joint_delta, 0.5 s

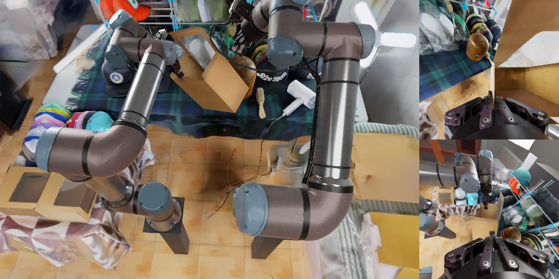R joints 87 -111 77 -79 -64 109, 370 -19 612, 36 41 -84, 92 -32 24, 0. L joints 85 -94 95 -94 -126 -155, 466 190 391, 0 -58 -82, -51 -70 50, 3. Camera -346 7 1198, 53 5 -85, 5 -100 -2

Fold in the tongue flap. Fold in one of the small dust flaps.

R588526554393444611500 L522510498508477467497
